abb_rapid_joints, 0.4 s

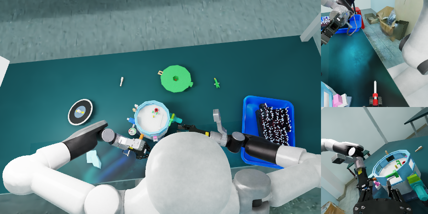R joints 41 70 -92 -111 87 -23 34, 301 -55 179, 32 95 1, 78 -26 -57, 34. L joints -83 63 124 -108 -36 -13 -43, 222 95 85, -28 -74 -62, -93 37 -3, 12. Camera 8 51 1260, 36 -2 -93, -9 -100 -1
T_ROB_R: MoveAbsJ [40.7,70.4,-91.9,-111.0,86.7,-22.8,34.2], vmax, fine, tool0;
T_ROB_R: g_MoveTo 33.7;
T_ROB_L: MoveAbsJ [-83.3,63.0,124.2,-108.2,-36.0,-13.0,-42.9], vmax, fine, tool0;
T_ROB_L: g_MoveTo 11.8;

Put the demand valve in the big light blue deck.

T_ROB_R: g_MoveTo 34.0;
T_ROB_L: MoveAbsJ [-96.9,67.7,112.7,-119.9,-33.4,-3.4,-57.0], vmax, fine, tool0;
T_ROB_L: g_MoveTo 0.0;
